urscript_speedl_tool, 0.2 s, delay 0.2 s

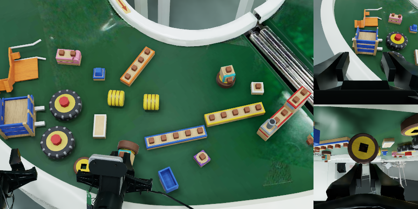R -83 929 313, 10 50 86, -99 -1 12, 14. L -332 845 284, -17 52 84, 98 -1 21, 52. Camera 1019, 0 90 43, 100 0 0

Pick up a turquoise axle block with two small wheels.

speedl(in_tool([-0.108, -0.125, 0.016, 0.22, 0.31, 0.70]), a=5) # right
rq_move(255) # right
speedl(in_tool([0.088, 0.019, 0.041, 0.00, 0.28, 0.42]), a=5) # left
rq_move(72) # left
